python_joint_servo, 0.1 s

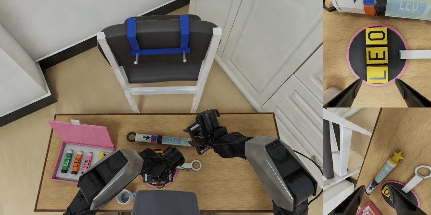R joints 29 117 -72 -1 5 84, 410 -82 443, 34 43 -84, -76 -40 -51, 47. L joints -50 136 -87 28 14 -50, 263 32 351, 0 1 -100, 5 -100 -1, 67. Camera 160 -1 1276, 41 3 -91, 2 -100 -2
right.servo_j([0.498, 2.046, -1.264, -0.025, 0.083, 1.473])
right.gripper.move(0.047)
left.servo_j([-0.874, 2.377, -1.510, 0.495, 0.248, -0.879])
left.gripper.move(0.067)

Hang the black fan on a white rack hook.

right.servo_j([0.486, 2.084, -1.234, 0.015, 0.139, 1.592])
right.gripper.move(0.046)
left.servo_j([-0.871, 2.369, -1.503, 0.492, 0.238, -0.879])
